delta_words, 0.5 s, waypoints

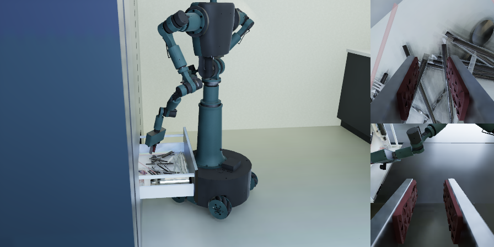R -22 526 2242, -32 1 -95, 1 -100 -1, 21. L -207 864 1863, -23 97 9, 50 4 86, 22. Base. Camera 943, 0 34 94, 100 0 0

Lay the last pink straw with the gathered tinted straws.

R right 0 tipaway 0 close 1 L left 18 down 32 near 77 tipnear 15 cw 22 tipleft 10 B500500500
